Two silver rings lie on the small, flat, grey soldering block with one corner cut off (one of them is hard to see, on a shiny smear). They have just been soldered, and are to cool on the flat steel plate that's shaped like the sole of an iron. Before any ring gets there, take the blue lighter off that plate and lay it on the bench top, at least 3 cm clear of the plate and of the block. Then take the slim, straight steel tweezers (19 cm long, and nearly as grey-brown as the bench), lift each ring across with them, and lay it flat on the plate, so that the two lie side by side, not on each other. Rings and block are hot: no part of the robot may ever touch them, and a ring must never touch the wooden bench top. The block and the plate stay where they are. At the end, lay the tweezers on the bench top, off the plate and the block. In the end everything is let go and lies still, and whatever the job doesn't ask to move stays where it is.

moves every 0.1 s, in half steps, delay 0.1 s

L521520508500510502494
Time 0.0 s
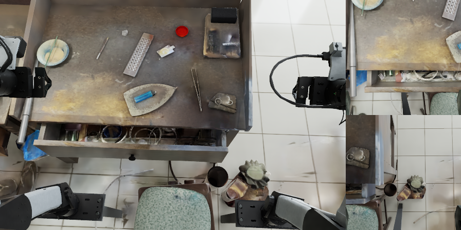C568 R587650326500588547600502496098 L412648336503589546600499496099

L544538516497522504494
L557548523497528506500
L559546523499530508494
L557548523498530510494
L555550522498530510500
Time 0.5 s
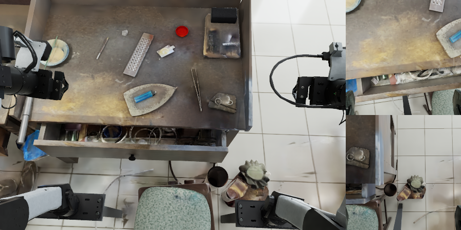C568 R587650326500588547600502496098 L422657339509590543598500481089

L555552524498530510494
L554556526498532510494
L555556524496532511500
L556556525496532511493
L558554527498534510493
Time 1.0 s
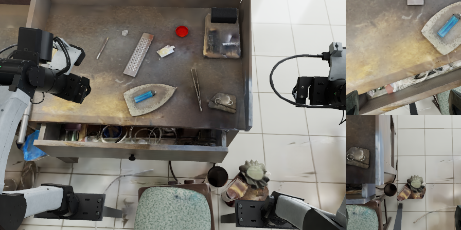C568 R587650326500588547600502496098 L435669344513592538592503460081

L556554527498532510500
L556556525498534510494
L558556525498534510494
L557556523496534509500
L559556523496534509493
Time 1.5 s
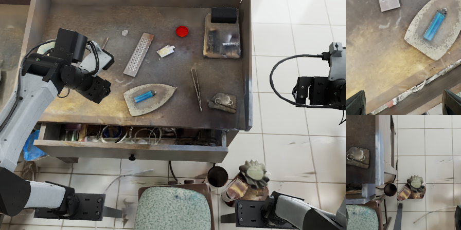C568 R587650326500588547600502496098 L447680349517593533581506441071

L558556525498536510493
L560554525498536510500
L560552527499536508494
L563548532501536506494
L563536536505534505500
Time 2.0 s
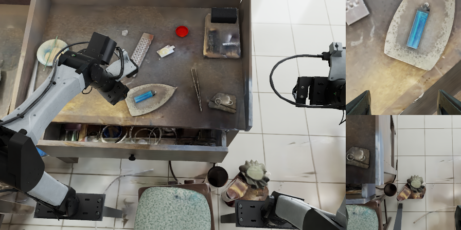C568 R587650326500588547600502496098 L459694353517596523566506425060

L547514533508526501500
L541506530508522501494
L539502532508520499494
L541506532506520499500
L536506527506518499500
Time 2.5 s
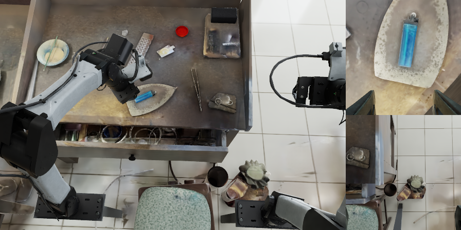C568 R587650326500588547600502496098 L466702356517597519554507416054

L534502527506516499500
L532498524507514497500
L530496524507512497500
L528498523507510497500
L528498523507510497500
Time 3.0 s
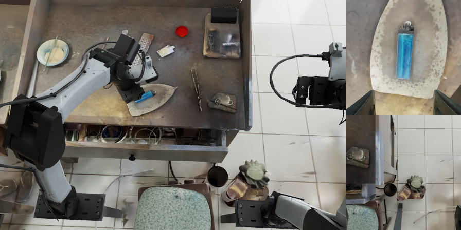C568 R587650326500588547600502496098 L470705357516597517547507412054

L529496522507510497500
L523492520507508497500
L519488520507508495500
L517486519507506495500
L515488519507504495500
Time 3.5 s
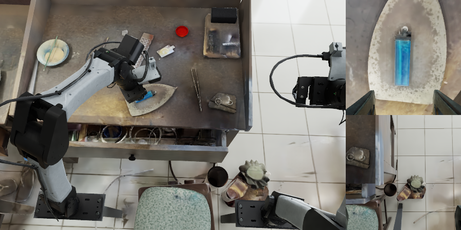C568 R587650326500588547600502496098 L472706358516597516544507411054

L515486519507504495500
L515488519505504495500
L512490514505504497500
L509496508
L506498501
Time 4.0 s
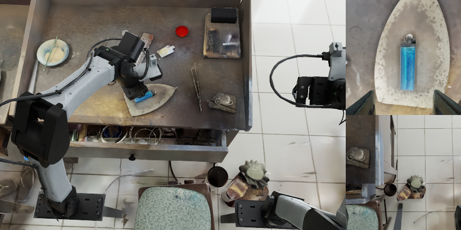C568 R587650326500588547600502496098 L473705360517597519543509410054

L504500501
L504498499
hold
hold
hold
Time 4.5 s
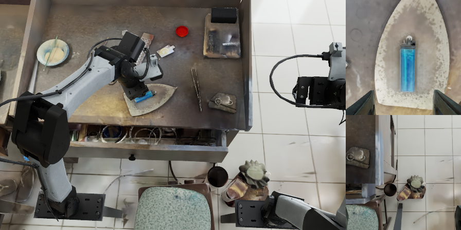C568 R587650326500588547600502496098 L473705360518597519543509410054

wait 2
L501522506495500503500
L504544511491500504500
L502564511486500508500
L501564506486502508500
L499542506491502504500
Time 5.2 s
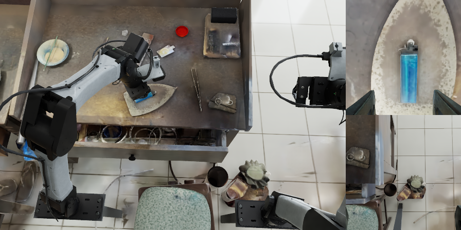C568 R587650326500588547600502496098 L474712362516598514542506410053

L497530504493500505500
L496526501493500503500
L494528497493500505500
L493524495493500505500
L493520495493500503500
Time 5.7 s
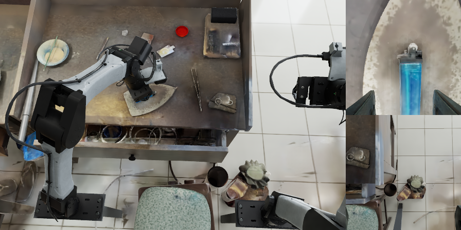C568 R587650326500589547600502496098 L475719362513599509541503409053

L493518495493500503500
L493520493493500503500
L491522492493500505500
L491522492493500505500
L491516492495500503500
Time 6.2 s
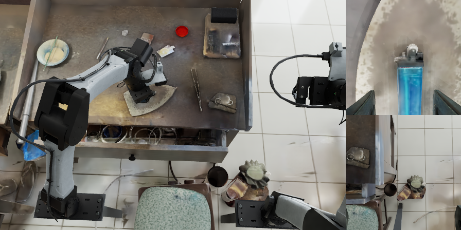C568 R587650326500589547600502496098 L475722362512599506541501409053

L491510494
L491506494
L493506495
L493506495
L493506495
L493506495
L493506493
L495506493
L495506493
L495506493
L495506493
L495504493
L495504495
L497504495
L497504493
L497504495
L497504495
L497504495
L497504495
L497504495
L498504498
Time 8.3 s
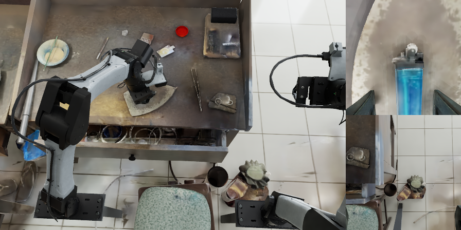C568 R587650326500589547600502496098 L475723362512599506541500409053

L498504498
L498504498
L498504498
L498504498
L498504498
L498504498
L498504498
L498504498
L498504498498498502461
L496504497498498502461
L498504500498498500482
L500504500498500500495
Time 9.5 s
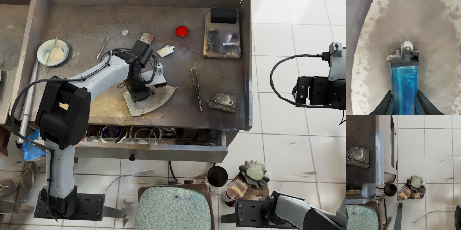C568 R587650326500589547600502496098 L474723361511599506541501409020

L502504498498500500495
L502504498498500500495
L497460508509494496505
L489418516518490489500
L460420517520478489500
L438420529523468488500
L436430537523464488500
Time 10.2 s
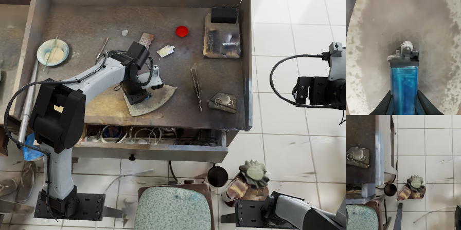C568 R587650326500589547600502496098 L470721358511599505545500410020

L432440536520462489500
L429448534520462491500
L433446532520464493500
L428446536521462494500
L424446537521460494500
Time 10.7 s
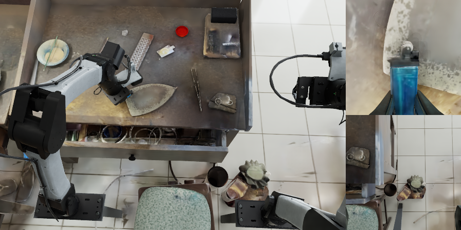C568 R587650326500589547600502496098 L454720358511599509564500423020

L426448535521462496500
L424452537521462496500
L424456535521462498500
L427458533518464499500
L448470529514472501500
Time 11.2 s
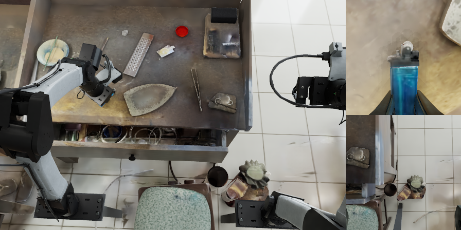C568 R587650326500589547600502496098 L439721358509599511580499440020

L468480529512482500500
L481486527510488502500
L483492525510492502500
L485498524508492503500
L485494524508492503500
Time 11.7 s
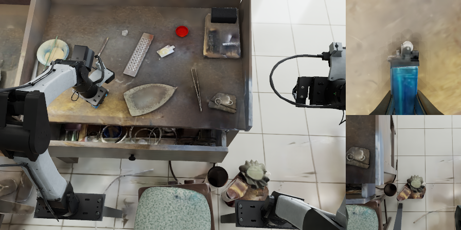C568 R587650326500589547600502496098 L435723357508599510584499446020

L487492526508494501500
L487492526508494501500
L487496526508494503500
L489496524508494503500
L487500524506494503500
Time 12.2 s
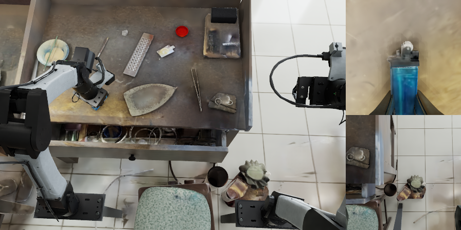C568 R587650326500589547600502496098 L434725357508599507585498447020

L490500523506494503500
L490500523506494503500
L489500524506494503500
L489500524506494503500
L489500524506494503500
L490500523506494503500
L490500523506494503500
L490500523506494503500
L490500523506494503500
L490500523506494503500
L490500523506494503500
L489500524506496503500
L490500523506494503500
L490500523506494503529
L490500523506496503529
L500500500500500500515
L500500500500500500500
hold
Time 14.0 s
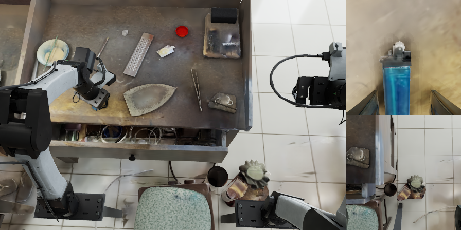C568 R587650326500589547600502496098 L436725356509599506584496446048

hold
R481518515504498501494 L501472506510500500500
R462536530508498501494 L502442513519500497500
R446546537512498502500 L502414521527500497500
R461528521510502502500 L502414531529500497500
R464526518510506502494 L499396536535496496500
R460528529514506503494 L494388531538494495500
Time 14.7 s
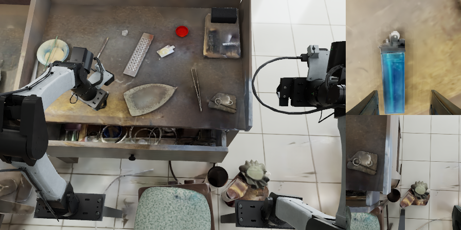C568 R580658332498587550600503500092 L435720354510599510584497446048

R449540535514504503500 L491376527540492495500
R466530520508506501500 L491394527533492496500
R466530520508506501494 L477402512529484495500
R462528532514506503494 L466406496525476495500
R451540536514504503500 L457394488526470493500
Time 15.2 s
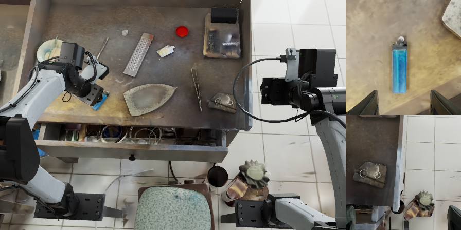C568 R571666339496583556600503502083 L434707354511597522586502449048

R468530520508504501500 L467406500525476495500
R467532522508504501494 L466412496525476495500
R461536536512504502494 L461416483521472494500
R448550539510502502500 L450406473521468494500
R467544524 L463414491523474494500
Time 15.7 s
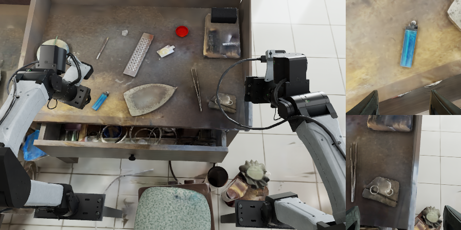C568 R561673346494577564600504504077 L427696348510595529593502463048

R467542524504504501494 L465416490523474494500
R461540536510504502494 L461418481521472494500
R448552541512502502500 L452406471523468494500
R465546524 L466416486523476496500
R467544522504504499494 L466416486523476496500
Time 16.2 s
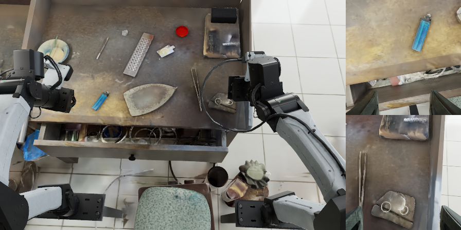C568 R552683353492573568600505506071 L420686340507594534598501479048

R461540534510504500494 L461412483523474494500
R450552540510502502500 L453394477529470495500
R467548522 L467398494531478498500
R467546522504504501494 L482416509529486499500
R457540533510504502494 L491436517523492498500
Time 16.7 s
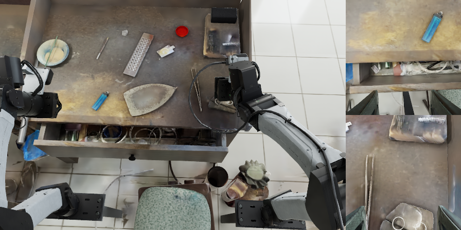C568 R544691360491569572600505508064 L413679333503593537600499493048

R446552539510502500500 L493444515520494500500
R465548522 L493444517522496500500
R469546523506502499494 L495444517522496502500
R461540534512502502494 L495444517522496502500
R451550536510502500500 L495452513518496501500
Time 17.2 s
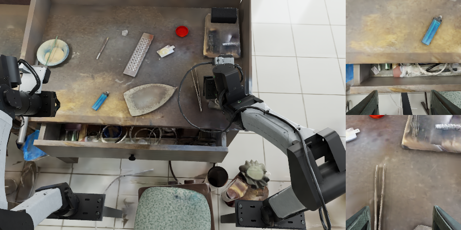C568 R535699367489562578599505509056 L413676334504592540600498495048

R463548522 L497468508512498500500
R469530525506502501493 L497486506506498501500
R470508533511502504493 L499496504
R466508532511502504500
R466506530509502504500
